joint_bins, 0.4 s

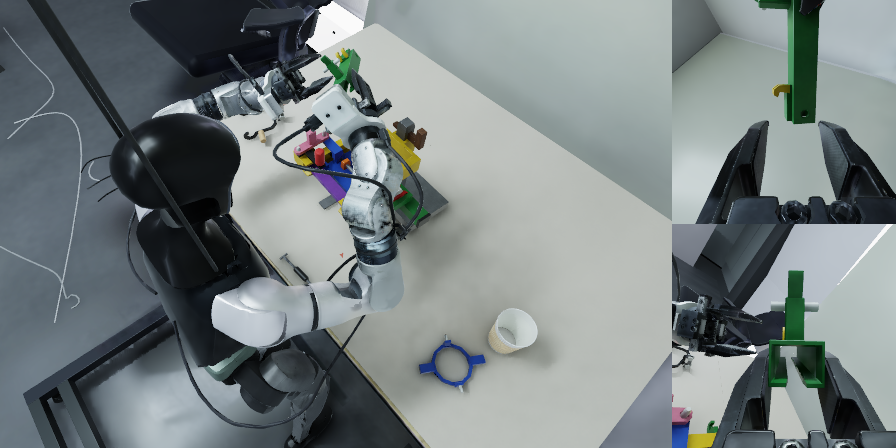R joints -78 -34 4 -19 26 45 37, 317 29 390, 44 89 12, 65 -41 64, 26. L joints -55 72 -33 14 -4 -47 19, 343 123 345, 49 -66 56, 19 -55 -82, 37. Camera -35 -357 824, 34 40 -85, 76 -65 0

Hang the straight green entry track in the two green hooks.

127 135 119 127 141 144 124 0 128 128 128 129 128 127 127 118
